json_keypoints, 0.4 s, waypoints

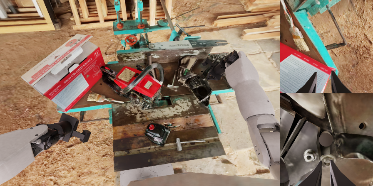R 619 -455 45, 16 16 -97, 71 -71 0, 12. L 390 328 154, 46 -9 -88, -76 48 -44, 21. Base. Head -8 61. Camera 168 54 788, 47 -6 -88, -13 -99 0
{"right": {"points": [599.8, -474.2, 162.4, 607.3, -443.9, 45.4, 629.9, -466.6, 45.4]}, "left": {"points": [335.4, 337.8, 260.0, 375.0, 337.4, 144.9, 405.8, 317.7, 162.7]}, "base": [0.0, 0.0, 0.000], "head": [-0.141, 1.070]}

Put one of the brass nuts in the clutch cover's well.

{"right": {"points": [586.6, -476.0, 202.0, 597.8, -450.1, 85.0, 611.8, -464.3, 84.9]}, "left": {"points": [335.3, 337.6, 259.9, 374.4, 337.9, 144.5, 406.4, 317.5, 163.0]}, "head": [-0.141, 1.072]}
